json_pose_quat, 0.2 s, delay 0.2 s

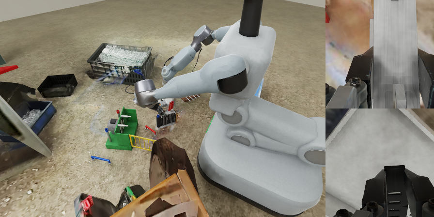R 493 -238 73, 15 -14 -98, 63 78 -1, 15. L 373 -28 108, -36 -44 -82, -77 63 0, 29. Camera -36 773 1090, 34 -62 -71, -88 -48 0
{"right": {"position": [0.493, -0.238, 0.073], "rotation": [0.096, 0.333, 0.937, -0.038], "gripper": 0.015}, "left": {"position": [0.373, -0.028, 0.108], "rotation": [0.272, 0.408, -0.862, 0.128], "gripper": 0.029}}

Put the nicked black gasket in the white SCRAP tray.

{"right": {"position": [0.494, -0.237, 0.065], "rotation": [0.096, 0.332, 0.938, -0.037], "gripper": 0.000}, "left": {"position": [0.373, -0.028, 0.109], "rotation": [0.271, 0.407, -0.863, 0.128], "gripper": 0.000}}
